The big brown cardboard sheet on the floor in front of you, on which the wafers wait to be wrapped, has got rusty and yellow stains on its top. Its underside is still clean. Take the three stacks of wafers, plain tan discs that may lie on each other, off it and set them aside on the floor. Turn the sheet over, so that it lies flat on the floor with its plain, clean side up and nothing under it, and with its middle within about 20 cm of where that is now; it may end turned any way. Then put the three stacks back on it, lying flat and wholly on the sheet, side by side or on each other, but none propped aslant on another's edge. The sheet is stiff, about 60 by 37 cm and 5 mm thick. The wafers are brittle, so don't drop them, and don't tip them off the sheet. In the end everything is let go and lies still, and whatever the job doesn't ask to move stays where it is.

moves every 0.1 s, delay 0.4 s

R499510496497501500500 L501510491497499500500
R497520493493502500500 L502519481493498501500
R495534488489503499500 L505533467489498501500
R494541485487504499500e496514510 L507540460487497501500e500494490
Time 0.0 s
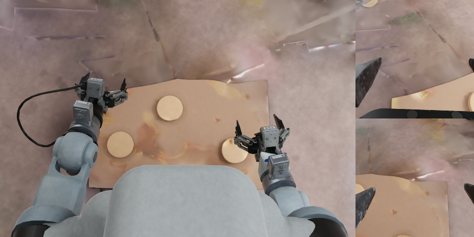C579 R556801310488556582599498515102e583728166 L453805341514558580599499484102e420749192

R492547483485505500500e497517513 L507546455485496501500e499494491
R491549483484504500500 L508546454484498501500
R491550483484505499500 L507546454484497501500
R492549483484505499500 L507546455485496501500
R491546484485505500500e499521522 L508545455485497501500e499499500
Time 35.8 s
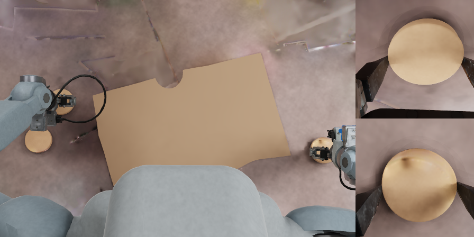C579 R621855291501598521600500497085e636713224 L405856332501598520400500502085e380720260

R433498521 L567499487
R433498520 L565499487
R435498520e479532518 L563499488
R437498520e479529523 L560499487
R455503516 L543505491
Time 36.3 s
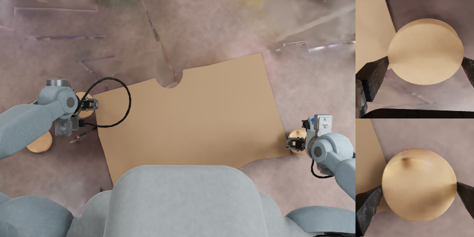C579 R595853300502598520600498497085e631721225 L431853327500598520400499502085e382723261

R468509510 L528512493
R490513503 L507515496
R497513500e499500514 L500514497
R501508500500500500517e505494515 L497509499500499501517
R503502501500499499517 L499504499500500500517
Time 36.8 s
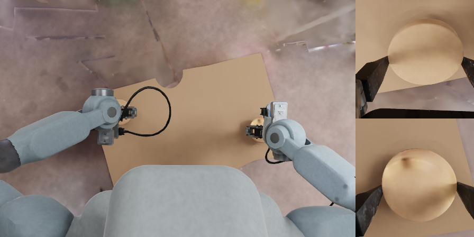C579 R569855308501598521600500498085e622735232 L456854322502598521400501503085e391732264

R502500501500500500513 L499501499500500500513
L498501498
L497501498
L498501498
L498501499
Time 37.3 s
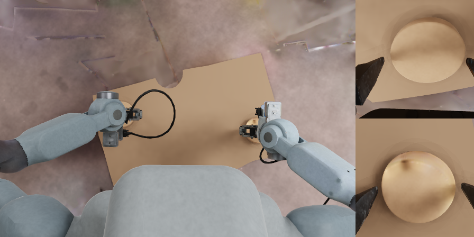C579 R568858308500598521600500498100e621736236 L457857322502598521400501503100e393735264

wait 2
R500494499 L497487499
R500488499 L496474499
R500481500 L476478495
R500476500e512484507 L457489489
R507473499e518477507 L440498481
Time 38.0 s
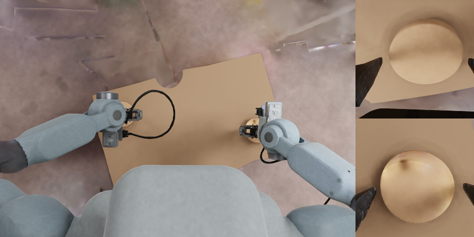C579 R569858308500598521600500497100e622735236 L456856320500598520400500502100e391733263

R513471499 L444499479
R521474496 L443500479
R524478495 L441500479
R526481493 L441500478
R525482493 L439501479
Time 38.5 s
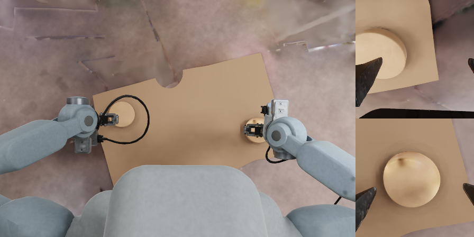C579 R573846307501598521600500497100e628726236 L433851315501598521400501502100e379720255

R522484494e514470501 L441501479
R518486496e511473502 L441501480
R512490497 L454501484
R509493497 L466501488
R503496498 L485501494
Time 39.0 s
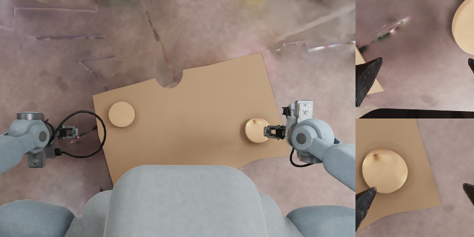C579 R585837304500598521600500497100e636713234 L406851306502598521400501503100e370707247

L494500498
R498499500
R498500500 L502500501
L502500501
L502500501
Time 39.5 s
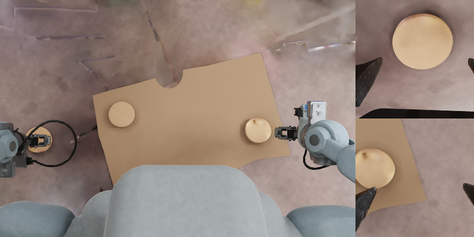C579 R590833303501598521600500497100e639705234 L388851300501598521400500502100e367701243

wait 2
L502511501
L502522501
L500523499500500500496
L496520497
L495511498499500501475
L497504498499500501477
L498501499500500501484
L499501500500500500491
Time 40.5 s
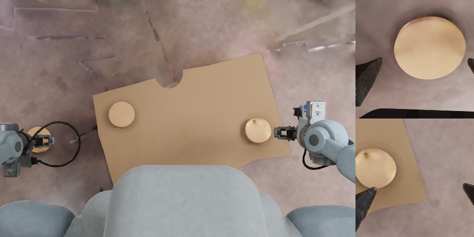C579 R590833303500598521600500497100e639705234 L390859301502598521400501503098e369705245

L499501500500500500491
L499501500500500500491
L499489500
L499477500
L513475501
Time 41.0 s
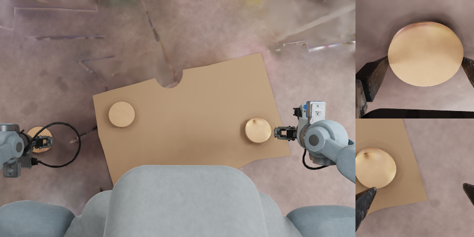C579 R590833303500598521600500497100e639705234 L389860301501598520400501503085e369706245

L531480502501501500490
L555490500501503499490
L562496499501504499490
L570499498500505498490
L567499495500504499490
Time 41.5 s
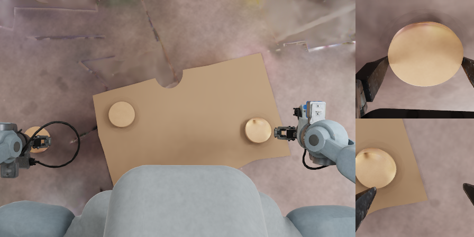C579 R590833303500598521600500497100e639705234 L394852300500598520400500503085e368703244

L567499495500504499490
L568499495500504498490
L566500494499504499490e519534506
L565500494499504499490e522537505
L566499497500503499490
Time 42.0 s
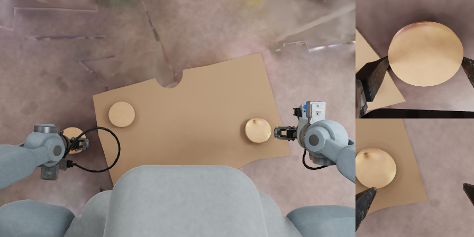C579 R590833303500598521600500497100e639705234 L426851299501598521401499510085e373713247

L564499497501503499490
L558501497500504499490
L549504495499503500490
L526511498
L508516500
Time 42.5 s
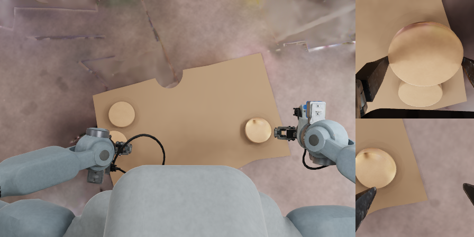C579 R590833303500598521600500497100e639705234 L459851296504598521401500517085e384730252

L496517500
L499515498
L499509498500500500517
L498504499500500500517
L498501499500500500513
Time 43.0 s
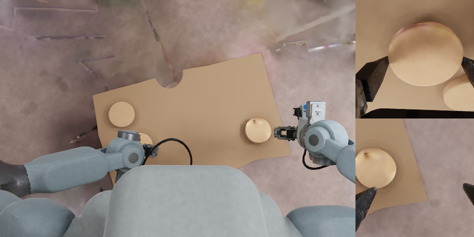C579 R590833303500598521600500497100e639705234 L472856295504598520402500520085e393739255

L498501499
L498501499
L498501499
L498501499
hold
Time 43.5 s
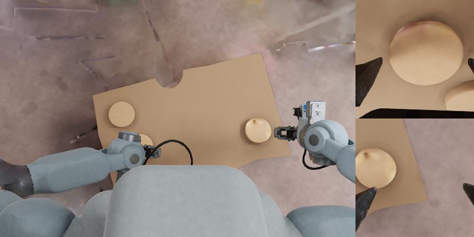C579 R590833303500598521600500497100e639705234 L472858295505598520402501520100e394740255

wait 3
L500487500
L500474500
L489460499
L477454498
L464458494
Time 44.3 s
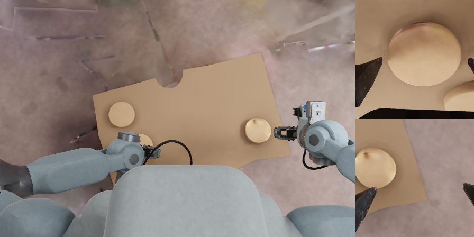C579 R590833303500598521600500497100e639705234 L471857294504598520402500520100e392738254

L462463491
L468473492
L479480494
L492489498
L499496500
